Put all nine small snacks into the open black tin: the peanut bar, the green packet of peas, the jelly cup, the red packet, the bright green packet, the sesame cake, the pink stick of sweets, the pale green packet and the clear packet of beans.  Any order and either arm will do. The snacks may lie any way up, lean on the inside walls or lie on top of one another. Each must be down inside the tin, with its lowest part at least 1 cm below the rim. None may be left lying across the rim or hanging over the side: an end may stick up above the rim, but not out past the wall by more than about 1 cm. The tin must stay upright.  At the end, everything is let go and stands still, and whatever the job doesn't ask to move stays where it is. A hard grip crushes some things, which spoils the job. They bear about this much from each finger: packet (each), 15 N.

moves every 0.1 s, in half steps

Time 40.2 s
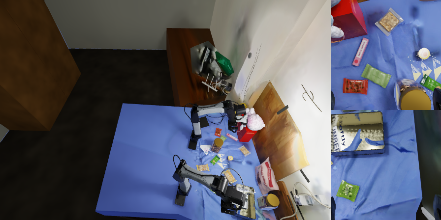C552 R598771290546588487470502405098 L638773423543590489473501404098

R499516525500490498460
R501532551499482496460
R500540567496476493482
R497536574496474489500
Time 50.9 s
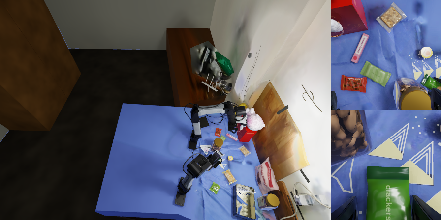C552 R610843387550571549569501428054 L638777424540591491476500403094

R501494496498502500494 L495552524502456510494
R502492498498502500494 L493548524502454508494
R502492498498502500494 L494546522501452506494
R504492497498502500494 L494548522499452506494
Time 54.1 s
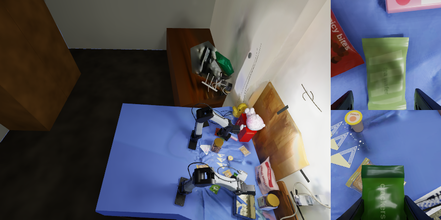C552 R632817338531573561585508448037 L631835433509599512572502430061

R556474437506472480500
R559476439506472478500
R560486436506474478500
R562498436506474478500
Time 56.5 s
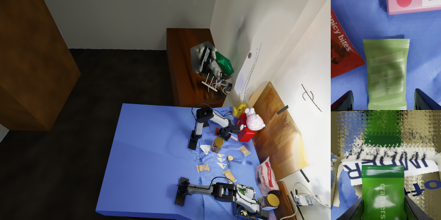C552 R645841317514573566597503476037 L632835433509599513572503431061

R506508499507502494500
R506506499507502494500
R504506501507502496500
R503504504506500499500
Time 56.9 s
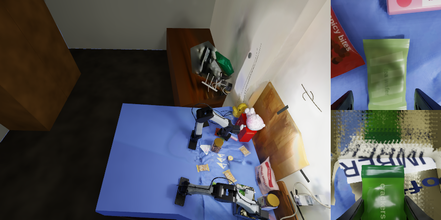C552 R646842316516572567597502475037 L632835433509599513572503431061

R503502504
R503498504
R504496501
R504496499
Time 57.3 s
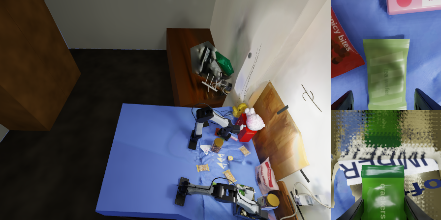C552 R646842317516571569597503475037 L632835433509599513572503431061

R502496500
R504496499
R504496499
R504496499
R504496499
R504496499
R504496499
R504496499
R504498499
R502498500
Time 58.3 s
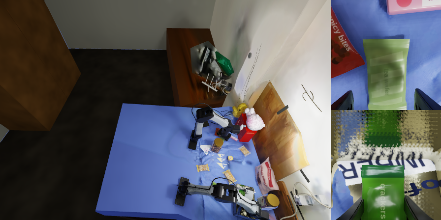C552 R646842317516571568597502475037 L632835433509599513572503431061

hold
hold
R500500500500500500509 L502518502
R500500500500500500509 L506532501
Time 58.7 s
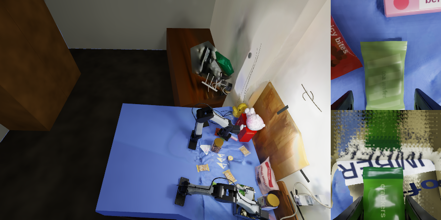C552 R646842317516571568597502475041 L632835433510599513572502431061

R500500500500500500505 L500538502
L498534502
L499526504
L499522504
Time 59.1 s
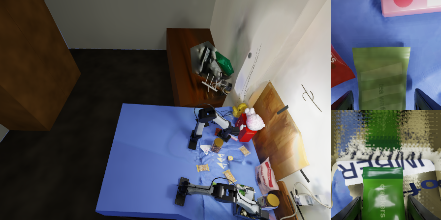C552 R646842317516571568597502475046 L633841433510599513572502431061

L499520504
L499518504500498502500
L499518504
L499516504
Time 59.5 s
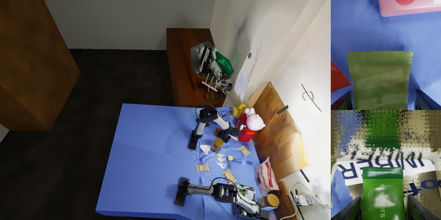C552 R646842317516571568597502475046 L634844433509599513572502431061

L499512504
L497508505
L495508503
L495508503
L495508503
L495508503
L495508503
L495508503
R511474496496502493500 L495502503500500502495
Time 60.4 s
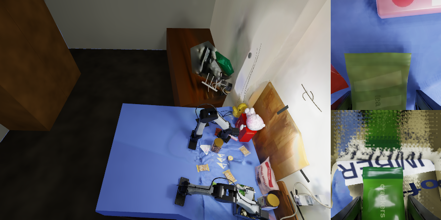C552 R646842317516571568597502475046 L634844433510599513572502431061

R525446491493502487500 L495496503500500502495
R525442491493502487500 L495494503500500502494
R523432491491504488500 L495494503500500502494
R511430494491506494500 L497494505500500502494
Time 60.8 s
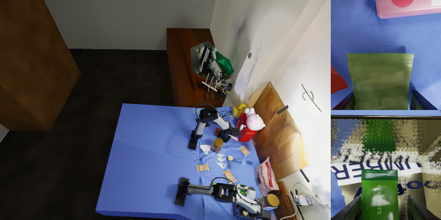C552 R649838315520572567597497474046 L634844433510599513572502431051

R511422494489508496500 L497494505500500502494
R512416491489510496500 L499494504500500500495
R506412491487512499500 L499494504
R500410492488514501500 L498494502
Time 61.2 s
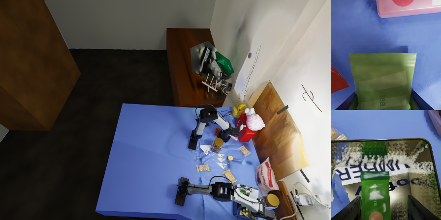C552 R650830314522574563596497471046 L634844433510599513572502431047

R485408495486518503500 L498494502
R471410498486520503500 L500494500
R450422504487520507500 L521472502500500492500
R432444508488520511500 L541448502499500484500
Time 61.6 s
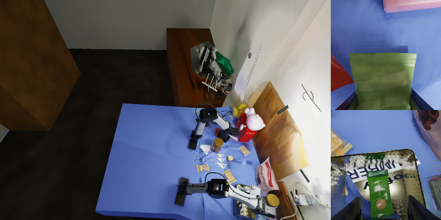C552 R648817312527578557593494464046 L633844433508599513572503430047

R431468511491518514500 L552422505499500478500
R434482508493518514500 L557402510501502473500
R444488508492516510500 L546406515501502477500
R446490507494514509500 L539406512503502477500
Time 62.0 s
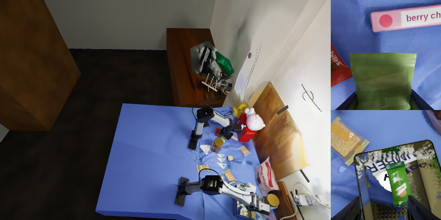C552 R638814313526581552590498457046 L637833434515598512571498430047

R444488506493514508500 L535404509504502479500
R446490505493514508500 L534400507506502478500
R444490504493514506500 L535396501507504476500
R444492504493514506500 L532396495508504478500
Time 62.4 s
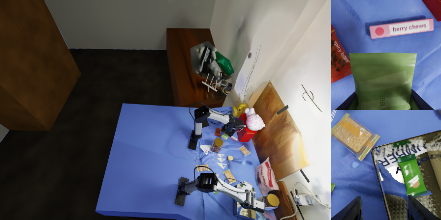C552 R630812315526584548587500451046 L639818434521597514570495428047

R443494502493514506500 L529398490508506478500
R443498502491516506500 L530400475508508478500
R439502501491516508500 L527402466506510480500
R443502500493516508500 L528412468506508482500
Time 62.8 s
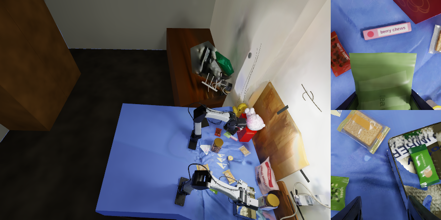C552 R623812315527586544585500447046 L641806431525596515565494425047

R437504501491516508500 L530422457505508485500
R430506498491518508500 L529430445506510489500
R424508498492520510500 L533438436506512491500
R422508496490522510500 L534452429506510491500
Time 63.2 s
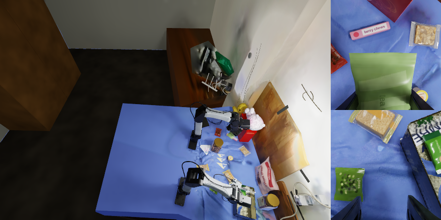C552 R612812317527588539581501442046 L643795421530594515556495418047

R421510494490522510500 L531462424507510492500
R421510494490522510500 L529466422505510493500
R419510495490524510500 L528472419504508491500
R415512495490524512500 L525478417502508491500
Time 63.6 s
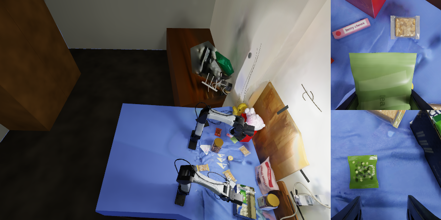C552 R601812317528590532576500435046 L646790407532594514548497412047

R415512495492524512500 L523482415502508491500
R417514495492522512500 L521490416503508493500
R418514497492522512500 L518494412505510493500
R418514497490522512500 L516498413505510493500
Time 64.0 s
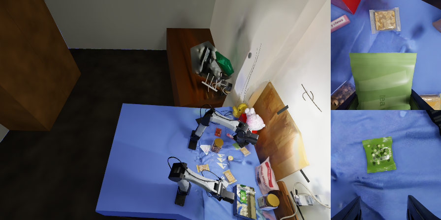C552 R589812317527593527570501428046 L647790393533593513539499408047

R418516497490522512500 L514504413505510495500
R418516497490524512500 L512510414505510495500
R420518497493522514500 L513514416505510495500
R436518495494520511500 L512512414505510495500
